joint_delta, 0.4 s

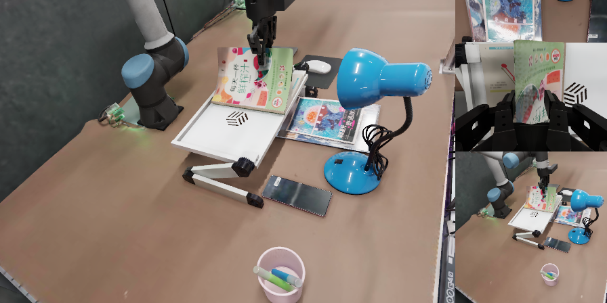R joints -184 -98 112 -106 -94 -4, 436 87 251, 2 -7 -100, 0 -100 7, 36. Camera 746 -544 634, -45 53 -72, 86 47 -19

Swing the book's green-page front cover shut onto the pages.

R579536512463423575499
